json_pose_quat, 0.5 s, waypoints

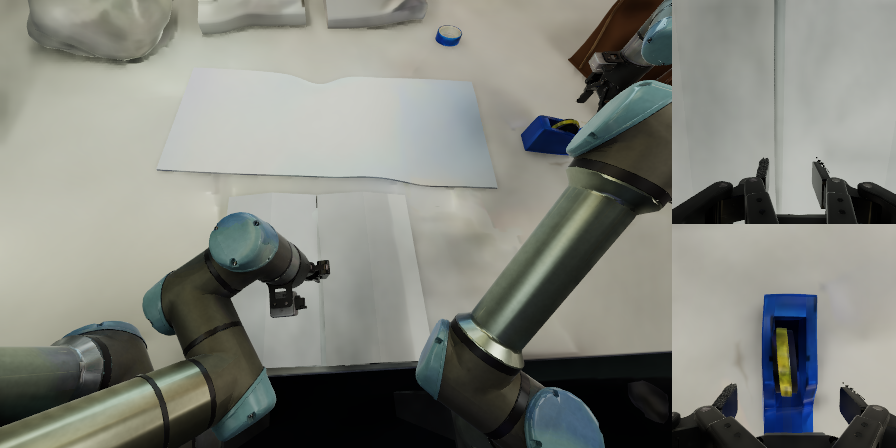R 711 -729 131, 0 1 -100, 99 -15 0, 88. L 294 56 84, 14 -22 -97, 0 98 -22, 41. Camera 81 24 743, 46 -5 -89, -6 -100 3
{"right": {"position": [0.711, -0.729, 0.131], "rotation": [0.003, -0.757, -0.654, 0.000], "gripper": 0.088}, "left": {"position": [0.294, 0.056, 0.084], "rotation": [0.070, -0.006, 0.991, -0.111], "gripper": 0.041}}

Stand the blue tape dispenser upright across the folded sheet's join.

{"right": {"rotation": [0.003, -0.757, -0.653, 0.000]}, "left": {"position": [0.395, 0.214, 0.161], "rotation": [0.115, -0.002, 0.991, -0.065], "gripper": 0.040}}
